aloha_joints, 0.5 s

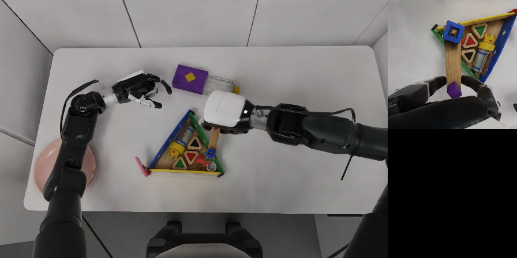R joints -60 -49 72 -23 -17 4 18, 377 -51 159, 0 6 -100, 26 96 5, 21, tips -11 132 169, -8 176 167, -14 119 104, -35 126 109, -55 129 107. L joints -41 27 -24 48 -25 -12 -55, 492 100 121, -54 -83 -15, 84 -54 -1, 39, tips 3 120 175, 1 182 172, 10 120 106, 31 124 110, 49 127 105. Camera 150 -7 849, 32 2 -95, -2 -100 -3
[-0.723, 0.474, -0.425, 0.836, -0.433, -0.218, -0.957, 0.41, 0.003, 0.120, 0.175, 0.001, 0.182, 0.172, 0.010, 0.120, 0.106, 0.031, 0.124, 0.110, 0.049, 0.127, 0.105, -1.048, -0.858, 1.254, -0.394, -0.291, 0.077, 0.319, 0.21, -0.011, 0.132, 0.169, -0.008, 0.176, 0.167, -0.014, 0.119, 0.104, -0.035, 0.126, 0.109, -0.055, 0.129, 0.107]

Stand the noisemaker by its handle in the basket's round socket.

[-0.723, 0.474, -0.425, 0.837, -0.434, -0.219, -0.957, 0.48, 0.003, 0.120, 0.175, 0.001, 0.181, 0.172, 0.010, 0.120, 0.106, 0.031, 0.124, 0.110, 0.049, 0.127, 0.105, -1.011, -0.858, 1.272, -0.401, -0.328, 0.087, 0.300, 0.00, -0.011, 0.132, 0.169, -0.008, 0.175, 0.167, -0.014, 0.119, 0.104, -0.035, 0.126, 0.109, -0.055, 0.129, 0.106]
